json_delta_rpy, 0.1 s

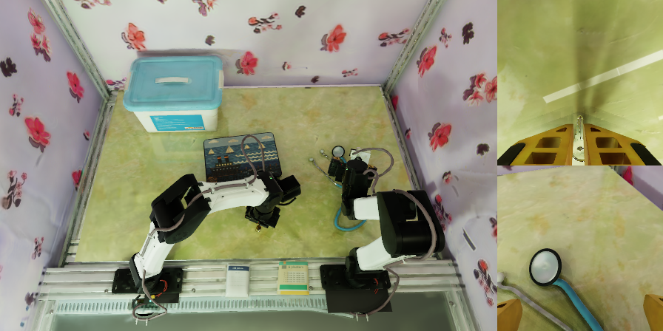R 358 -349 61, 85 -29 -45, -31 -95 4, 87. L 174 -34 13, -1 3 -100, -42 -91 -3, 6. Camera -152 11 960, 49 -1 -87, -2 -100 0

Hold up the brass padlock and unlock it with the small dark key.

{"right": {"position": {"x": -6.5, "y": 7.3, "z": 7.2}, "rotation": {"roll": 0.3, "pitch": -0.5, "yaw": 1.4}, "grip": 0.83}, "left": {"position": {"x": -0.6, "y": -1.2, "z": 9.5}, "rotation": {"roll": -3.3, "pitch": 1.1, "yaw": 1.8}, "grip": 0.00}}
